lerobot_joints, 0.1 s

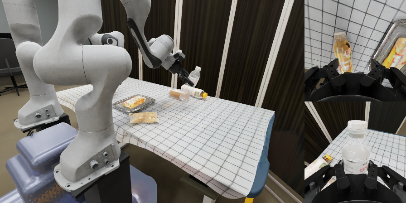R joints 53 21 -50 -129 -65 146 84, 593 -312 166, 37 -68 -64, -91 -42 -8, 52. L joints -13 3 5 -142 -6 130 -65, 406 177 114, -25 -4 -97, 28 -96 -3, 85. Camera -227 -675 411, 72 58 -39, 63 -78 0
{"right_j1.pos": 52.6, "right_j2.pos": 20.8, "right_j3.pos": -49.6, "right_j4.pos": -129.0, "right_j5.pos": -64.6, "right_j6.pos": 145.7, "right_j7.pos": 84.4, "right_grip.pos": 61, "left_j1.pos": -13.5, "left_j2.pos": 3.0, "left_j3.pos": 4.9, "left_j4.pos": -141.5, "left_j5.pos": -6.1, "left_j6.pos": 130.2, "left_j7.pos": -64.9, "left_grip.pos": 100}

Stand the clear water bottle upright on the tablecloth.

{"right_j1.pos": 59.4, "right_j2.pos": 19.8, "right_j3.pos": -50.9, "right_j4.pos": -131.8, "right_j5.pos": -72.2, "right_j6.pos": 137.2, "right_j7.pos": 92.5, "right_grip.pos": 45, "left_j1.pos": -10.6, "left_j2.pos": 2.7, "left_j3.pos": 7.4, "left_j4.pos": -141.0, "left_j5.pos": -8.8, "left_j6.pos": 126.3, "left_j7.pos": -60.0, "left_grip.pos": 100}
